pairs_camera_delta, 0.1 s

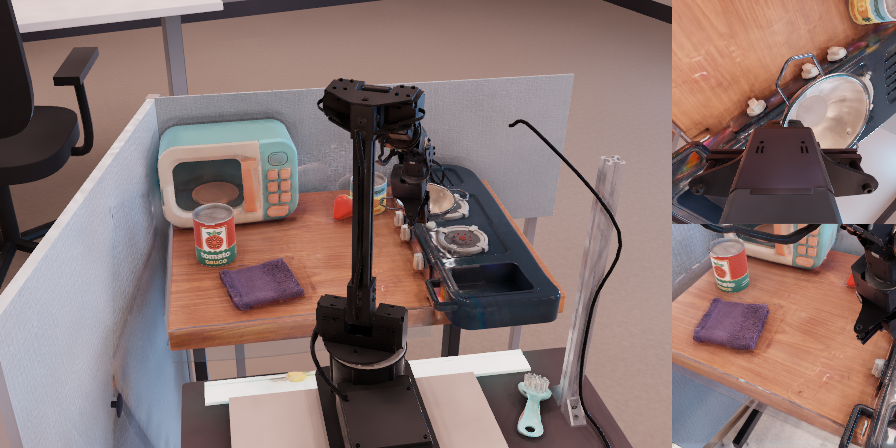R 127 -16 1215, 13 59 79, 28 -79 54, 6. Camera 696, 0 -87 -50

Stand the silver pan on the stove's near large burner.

position x=+49 y=+10 z=-6 rotation rx=+1.0 ry=+7.6 rz=+3.8 grip=-6
